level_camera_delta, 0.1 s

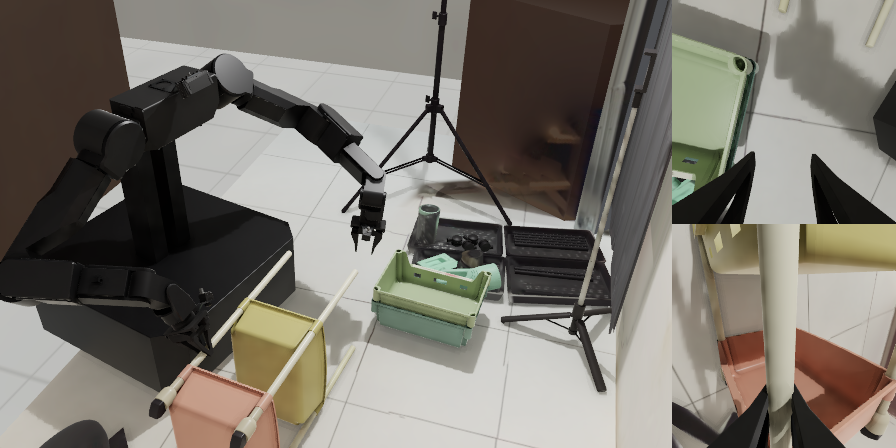R -301 1107 1094, 50 85 -18, 77 -53 -35, 14. L 85 1169 1576, -12 98 -17, -99 -10 13, 44. Base. Camera 1403, 0 56 83, 100 0 0

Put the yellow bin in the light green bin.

R495504496499501503486 L475483491496490513501 B500500500
